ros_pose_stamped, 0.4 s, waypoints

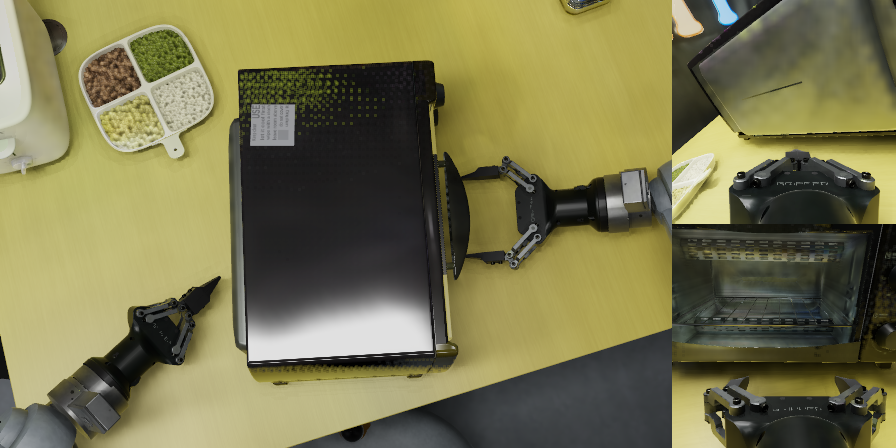R 410 -111 29, -8 95 -29, 100 9 1, 101. L 305 200 41, 74 -62 -27, -66 -61 -44, 0. Camera 148 35 1146, 21 1 -98, 6 -100 0
right_pose: {position: {x: 0.4098, y: -0.1114, z: 0.0288}, orientation: {x: -0.542, y: -0.595, z: -0.405, w: 0.435}}
right_gripper: {position: 0.1014}
left_pose: {position: {x: 0.3054, y: 0.1998, z: 0.0414}, orientation: {x: 0.664, y: -0.439, z: 0.601, w: 0.066}}
left_gripper: {position: 0.0000}

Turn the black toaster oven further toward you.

right_pose: {position: {x: 0.4128, y: -0.1089, z: 0.0266}, orientation: {x: -0.540, y: -0.595, z: -0.399, w: 0.442}}
left_pose: {position: {x: 0.2958, y: 0.1989, z: 0.0294}, orientation: {x: 0.677, y: -0.435, z: 0.592, w: 0.050}}
